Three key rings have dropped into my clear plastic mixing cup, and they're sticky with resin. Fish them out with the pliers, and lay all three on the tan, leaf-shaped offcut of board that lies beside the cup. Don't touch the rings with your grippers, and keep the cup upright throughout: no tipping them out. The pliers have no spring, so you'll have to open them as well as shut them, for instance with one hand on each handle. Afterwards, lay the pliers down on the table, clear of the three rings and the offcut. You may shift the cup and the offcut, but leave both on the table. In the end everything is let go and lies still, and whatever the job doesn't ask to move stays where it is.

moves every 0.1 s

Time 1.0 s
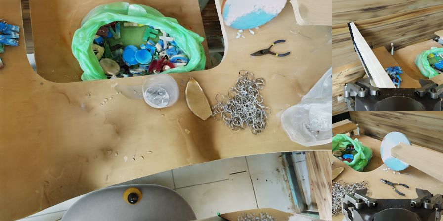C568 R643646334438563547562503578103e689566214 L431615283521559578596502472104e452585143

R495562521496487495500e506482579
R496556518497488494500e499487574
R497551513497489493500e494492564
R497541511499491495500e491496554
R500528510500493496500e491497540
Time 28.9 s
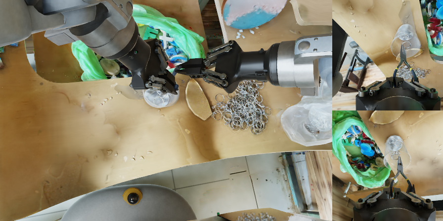C568 R542638314431571517481505402007e670544277 L543639302569571485520502598008e428547262

R502487496500497500494 L503486501501496499493
R502487496500497500494 L503486501501496499493
R502487496499497500494 L503486501501497500493e498492494
R502487496499497500494 L503486501501497500493e499491495
R501492497 L502492502
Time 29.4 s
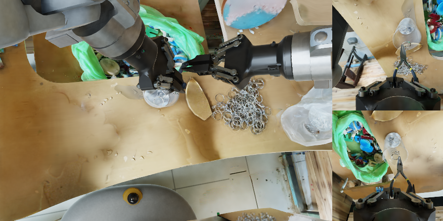C568 R543631313431571513486505401007e673542273 L545632301570571488515502599008e427544258

R500497498 L501497503
L500499503
L500499503
L500499503
L500499503
L500499503
L500499503
L500499503
L500499503
L500499503
L500499503
L500499503
R505500500500498501494 L505499505500498500493
R510499502500497501494 L511499507500496500493
R507500502 L508499507
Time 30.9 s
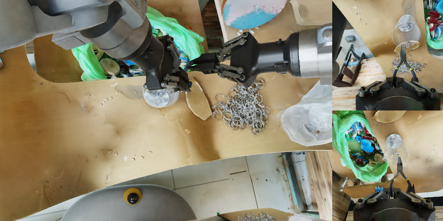C568 R545630313430570511489505401007e674542271 L548632302570570490512502599008e427543260

R507500502500498500494 L508499506501498500493
R510500502500497500494 L512499507501497500493
R513501502499497500494 L514500506501496500493
R513502500499497500494 L514501504501496500493
R514502499499497500494 L514502503501497500493
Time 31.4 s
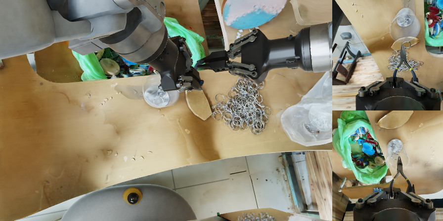C568 R551631314430571508494505400007e677543268 L554632303571571494507502600008e430543263

R514503498500497500494 L515502502501497500493
R513505498500497500494 L513504502501497500493
R512506498499497500494 L512505502501497500493
R510508498 L511507502
R509511498500498500494 L510510502500498500493
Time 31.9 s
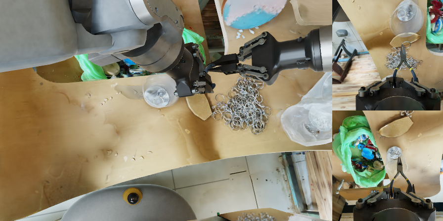C568 R557633314430571505498505400007e679545264 L560635303571571497503501600008e432545267

R509512497 L509511502500497500493
R508512498499498501494 L509511502500497500493
R508513498499497500494 L508511502
R508513498 L508512502501498500493
R508513498499498500494 L509512503501497500493
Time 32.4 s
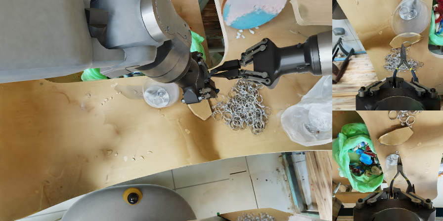C568 R560638314429571503502506400007e679546264 L564640302571571500499501600008e435547271

R509513498499498501494 L509512502500497500493
R509513498499498501494 L509512502500497500493
R508513498500498500494 L508511502
R508513498500498500494 L508511502501497500493
R509513498499497500494 L509511502
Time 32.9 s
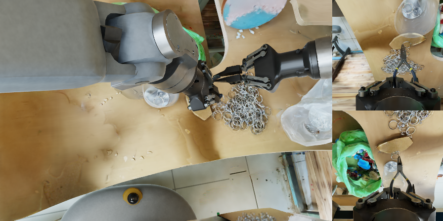C568 R565644313429570499506505400007e680548264 L569646302571571503495501600008e438552275

R508513498 L507511502500498500493
R506513499 L505511503
R504512499 L503511504
R502512500 L501511504
R501509500 L500508504
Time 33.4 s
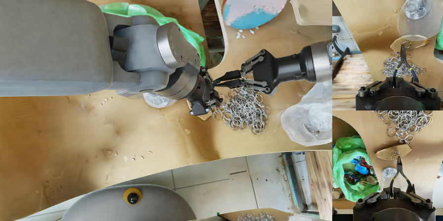C568 R567650313429571498507504400007e679549266 L571651302571571503494502600008e440555278

R500507500 L499505504
R500504502499499500494 L499503503502499500493
R500503503498499500494 L500502501503499500493
R501503504495500500494 L500501498506499500493
R501503504493500499494 L500502496507500500493
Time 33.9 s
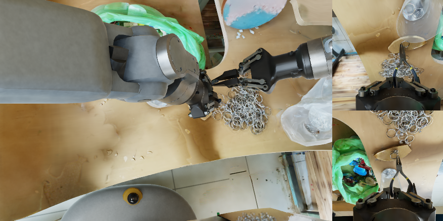C568 R566651313429570495508501400007e677548269 L571652302570571508493497600008e440555278

R501501504495500499494 L500499496504500500493e501495500
R501498503 L500496498e501493500
R501493503 L500492499
R501489503 L500488499
R498488503 L497486500
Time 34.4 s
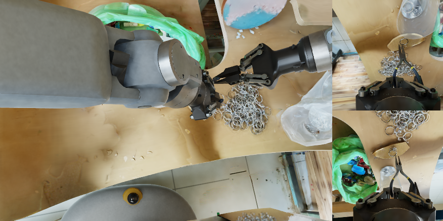C568 R566648314430570491509496400007e676547270 L571649302570571510492493599008e440552277

R496488502 L494487499
R494489502 L493488499
R493490502 L492489499
R493490503 L491489500
R493490503 L491489500
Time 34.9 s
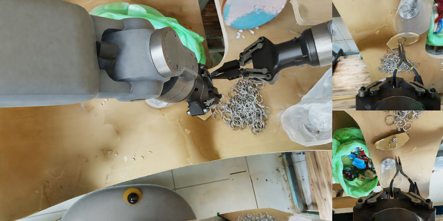C568 R562642314429570491508496400007e676545270 L567643302570570510492493599008e436549272

R493490503 L491489500
R493490502 L491489499
R493490503 L491489500
R493490503 L491489500
R492491503 L491489500
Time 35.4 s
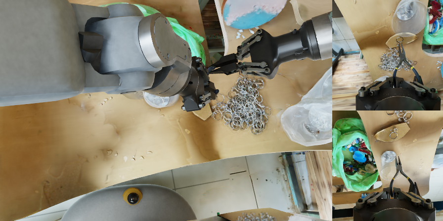C568 R558636314429570491509496400008e674543271 L563637302570570510492493599008e432546267

R492491503 L491490500
R493490503 L491489500
R493490503 L491489500
R496495503e496492502 L495494500
R500499503e498494501 L498498499
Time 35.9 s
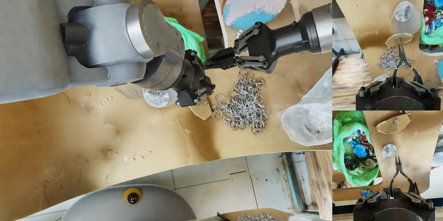C568 R554632315429570491509496400008e673540273 L559633302570570510492493599008e429544262

R501501502
R501501502
R501501502
R501501502
R501501502
R501501502
R501501502
R501501502
R501501502
R501501502
R501501501
R496499502501498500494 L496498500500498500493
R490497502500496500494 L491496501500496500493
R492498502 L493497501500497500493
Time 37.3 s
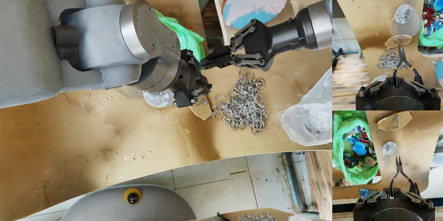C568 R552631315430570489512496401007e670539275 L557632302570571512489493599008e427544260

R492499502500497500494 L493499502500497500493
R489499502500496500494 L490499502500496500493
R486501502500496500494 L488501502500495500493
R487504502500496500494 L488503502500495500493
R487506501500496500494 L489506501500495500493
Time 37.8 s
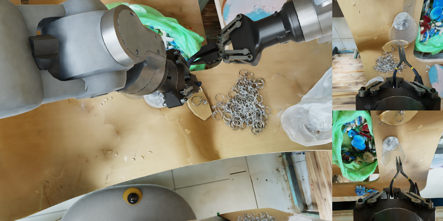C568 R546631315431570485518497402007e665538282 L552633303569571517482493598008e424545255

R488507502500496500494 L490507502500496500493
R491510502500495500494 L492510502500495500493
R492511502500494500494 L495511502500495500493
R495513501499495500494 L497513502500495499493
R496513502499495500494 L498513502500495499493
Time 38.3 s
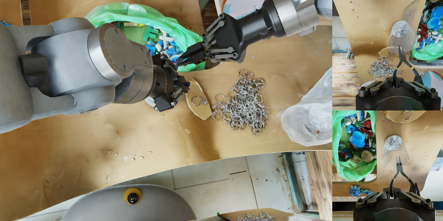C568 R542637316432570479527497404007e658539289 L548638305567571523474493596008e422548253

R498509501500497500494 L499509501500496500493
R498508501500497499494 L499508501500497500493
R497509501500496500494 L500509501500496500493
R497510501500496500494 L500510501500496500493
R498509500500497500494 L500508501500497500493
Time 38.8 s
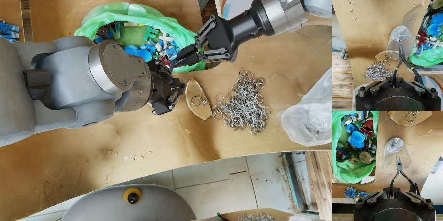C568 R540641317434570475532497405007e654541293 L547642306565571528468492594008e422550253

R498508500500497500494 L500508501500497499493
R498507500500496500494 L501507500
R499507500500497500494 L501506500500498500493
R499506500 L501506501
R499506499499498500494 L501506500500498500493
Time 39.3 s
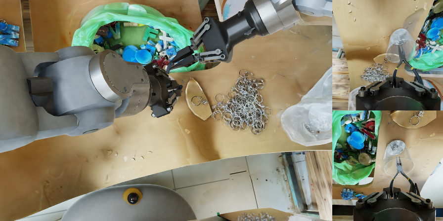C568 R540644317435570472536497407007e651542295 L547645306564571530464492593008e422552254

R499505499e493500505 L501505500
R499505499 L501505500500498499493
R499505499500498500494 L501505500
R499504500 L501504500
R499504499 L501504500500499500493
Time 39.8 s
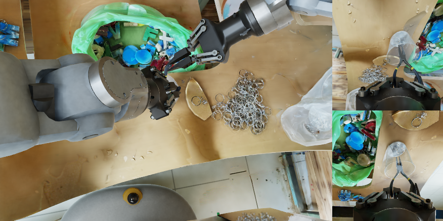C568 R539647317436570470539496408007e649543297 L547648306563570532462492592008e423554255

R499504499500498500494 L502505500
R499505499 L502505500500498500493
R499505499 L502505500
R499505498500498500494 L502505499
R499505498 L501505499500499499493
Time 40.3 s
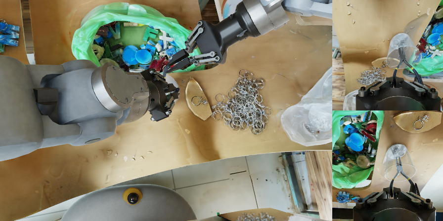C568 R539649317437571469541497409007e647544298 L547650306562571533460492591008e423555256

R499503499 L502503499
hold
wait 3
R499500500 L501500500
R499501500 L501502501
R499504500 L501504501
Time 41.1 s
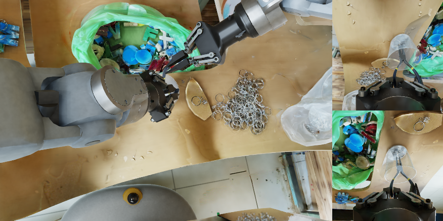C568 R539650317437571469541497409007e647544298 L547651306562570534459493591008e423556257

R499505500 L500505500
R498505499 L500505500
R499504500 L500504500
R499503500 L500503501
R499502500 L500502501
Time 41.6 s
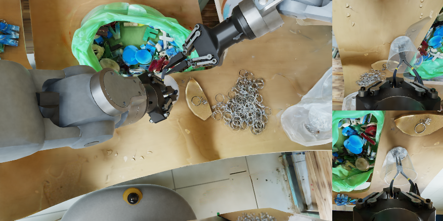C568 R539652317437571468542496409007e646546299 L547653306563570534459493591008e424556258

R499500499502500501494 L500501501498500499493
R500499497504500502494 L500499502495500498493
R501498496505500503494 L500498503495500498493
R500497497505500503494 L499498503496500498493
R500498497503500502494 L499498503
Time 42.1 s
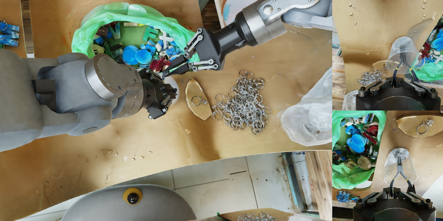C568 R540652316434571473541504409007e650545297 L547654307564571529459500591008e424556258

R500498497 L499498504
R500498497 L499498504
R500498497 L499498503
R500498497 L499498503
R499498497 L499498503
R499498497 L498498503
R499498497 L498498503
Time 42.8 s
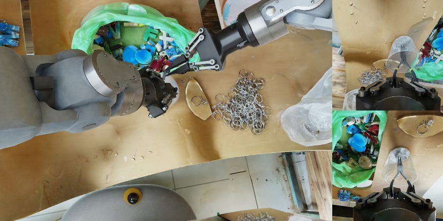C568 R540652316434571474541505409007e650545296 L547653307565571528459501591008e424556257

R499498498 L499497503
R499497498 L499497503
R499492499 L499492504
R499487500 L498487505
R499485500499500500494 L498485505500501500493
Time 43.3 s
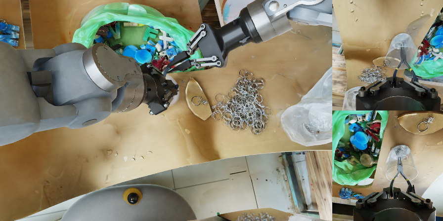C568 R540648317434570474541505409007e651543295 L547649308565571528460501591008e423554256

R500485499499501500494 L499485504
R500485500500502500494 L499485504501502500493
R500485499500503500494 L498485504501503500493
R500485499500503500494 L498485503501503500493
R500485499500503500494 L498485504501503500493
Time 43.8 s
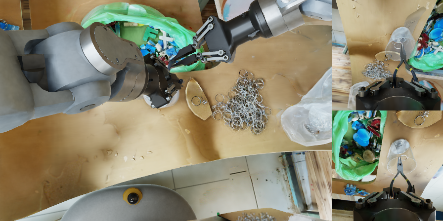C568 R540641317433571477536505407007e654540292 L547642308567571524464502593008e422551254

R500485500500503500494 L498485504501503501493
R500486500500503500494 L498486504501503501493
R500486500500503500494 L499486504501503500493
R500485500500503500494 L499485504500503500493
R500485500500503500494 L498485505501503500493
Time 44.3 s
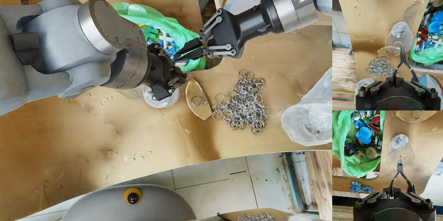C568 R540634318432571481531505405007e657537289 L546635308568571520470501595008e422548252

R500485500500503500494 L498485505501503500493
R500491499 L499491504
R499496499 L499496504
R499499498 L499499503
R499500498 L499499503
R499500498 L499500503
R499500498 L499500503
R499500498 L499500503
R499500498 L499500503
R499500498 L499500502
R499500498 L499500502
R499500498 L499500502
R499500498 L499500502
R499500498 L499500502
R504499494499498500494 L504499499500498500493
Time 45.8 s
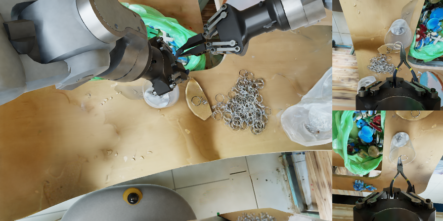C568 R541631318431571483529505404007e659536287 L547632308568571519472501596008e422546252

R509499491499497500494 L509499496500496500493
R507499492 L507499497
R507500491499497500494 L508500496501498500493
R510500490500496500494 L511500495501497500493
R508500491499497500494 L508500495
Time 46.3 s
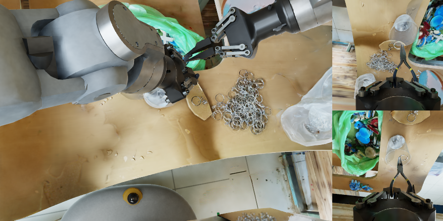C568 R545630316432571481532505406007e661536285 L551632306567570523467501594008e423546254

R508501491499496500494 L508501496500498501493
R511501492499495500494 L511501497500496501493
R513502493499495500494 L513502498500496500493
R513503495499495500494 L513503499501496500493
R509502496500497500494 L508502500
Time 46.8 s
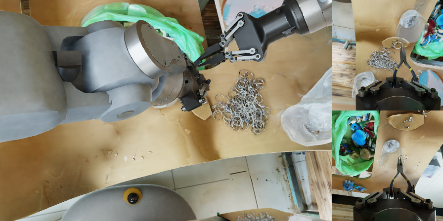C568 R550631314434571476539505408007e663536283 L557632305566571526462501592008e427547260

R509503496499497500494 L508503500501497500493
R511505495499496500494 L511505500500496500493
R512508496499497500494 L512508500500497500493
R512510496499497500494 L511509500500498500493
R512510496499497500494 L510510500500497500493
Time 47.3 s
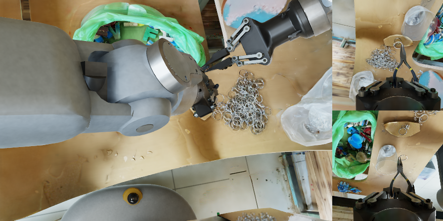C568 R554634313435571473543505410007e664537283 L562635304564571529458501591008e430548266

R511510497500497500494 L510510501500497500493
R511511496499497500494 L510510501500497500493
R512511496 L511511501500497500493
R512511497499497500494 L511510501
R512511497500497500494 L510510501501497500493
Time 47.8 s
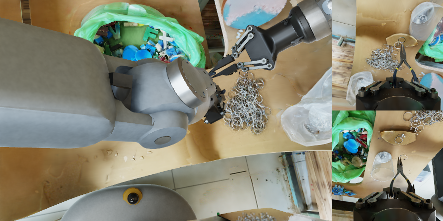C568 R560639312436571470547505412007e665540282 L568640304563571532454501589008e437552274

R512511497500497500494 L510510501500496500493
R512511496 L510510500500497500493
R512511497499498500494 L510511501500497500493
R512511498499497500494 L510511502
R512511498499497500494 L510511501500497500493e516506514
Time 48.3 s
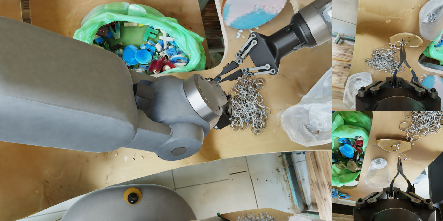C568 R565644311437571467551505414007e665542282 L573645303562571535450501586008e443557281

R512511497499497500494 L510510501500497500493e516506513
R510512497 L508511501500497500493
R509512498500498500494 L506511501
R506511498 L503511501
R504511499 L501511502
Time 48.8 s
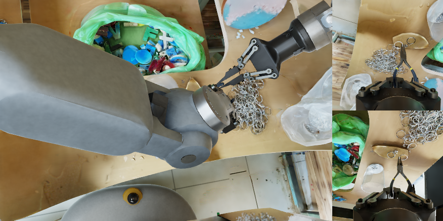C568 R568649311438571465554505416007e665544283 L577650303561571536447501585008e449560285

R503509499 L499509502
R502507499 L498506502
R501505501498500499494 L499504501501499501493
R500504502497500498494 L500503499502499502493
R500503503495500497494 L501502497505500503493
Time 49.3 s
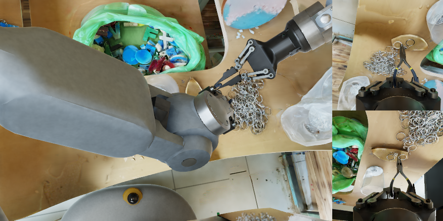C568 R568651311439570463554502416007e664544285 L577652303559571539447498584008e451561286

R499503503494500496494 L502502495506500504493
R500501503496500497494 L502500495504500502493
R501498502 L501497496
R501493501 L500492497
R500488502 L499488498
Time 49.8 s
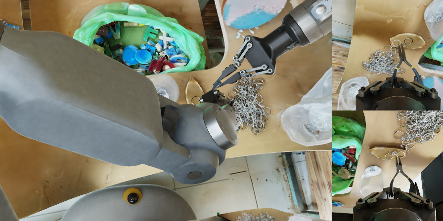C568 R568649311442570460554496416007e661544288 L577650303557570543446493584008e453561288

R497488502 L496487498
R495489502 L494488498
R493490502 L492490498
R491491502 L490490498
R491491502 L490491498
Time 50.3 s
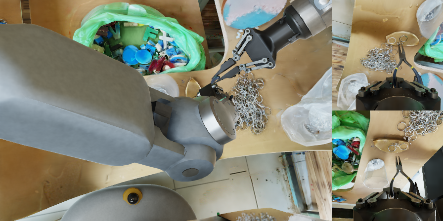C568 R564643312441570460553496416007e660541288 L573645304557570543446493584008e448557284

R491491502 L490491497
R491491502 L490491498
R491491502 L490490498
R491491502 L490490498
R491491502e492491504 L490491497
